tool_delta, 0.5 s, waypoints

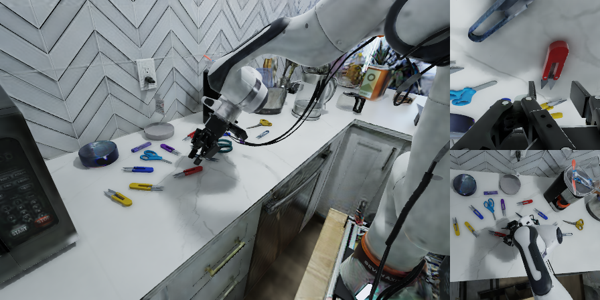R -82 429 615, -52 79 -33, 52 -1 -85, 43. Camera 478, 3 53 85, 100 -5 0

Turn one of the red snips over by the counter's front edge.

R528507523500476500501
